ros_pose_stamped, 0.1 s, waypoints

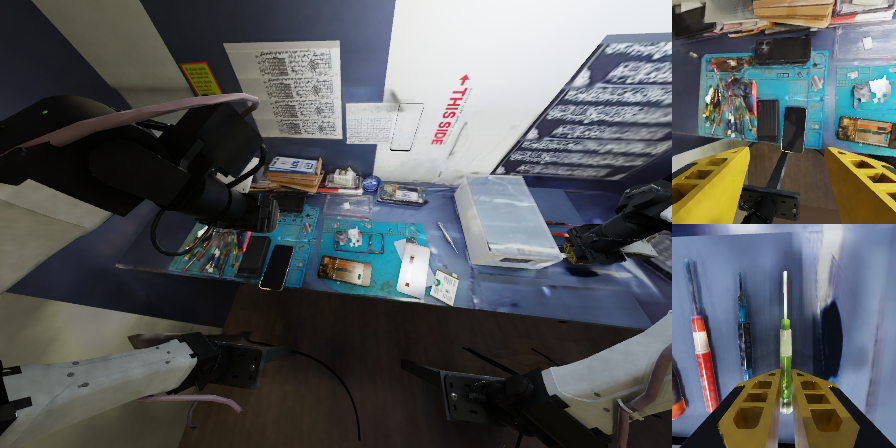R 344 -611 24, 2 -24 -97, -100 3 -3, 6. L 270 218 248, 40 15 -90, 2 -99 -15, 66. Camera 76 5 554, 52 10 -85, 10 -99 -5
right_pose: {position: {x: 0.3439, y: -0.6108, z: 0.0236}, orientation: {x: 0.692, y: -0.712, z: 0.094, w: 0.077}}
right_gripper: {position: 0.0063}
left_pose: {position: {x: 0.2701, y: 0.2175, z: 0.2484}, orientation: {x: -0.976, y: 0.004, z: -0.204, w: 0.077}}
left_gripper: {position: 0.0664}

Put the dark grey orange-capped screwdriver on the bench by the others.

right_pose: {position: {x: 0.3429, y: -0.6095, z: 0.0187}, orientation: {x: 0.692, y: -0.712, z: 0.089, w: 0.076}}
right_gripper: {position: 0.0000}
left_pose: {position: {x: 0.2697, y: 0.2171, z: 0.2477}, orientation: {x: -0.976, y: 0.004, z: -0.206, w: 0.076}}
left_gripper: {position: 0.0678}
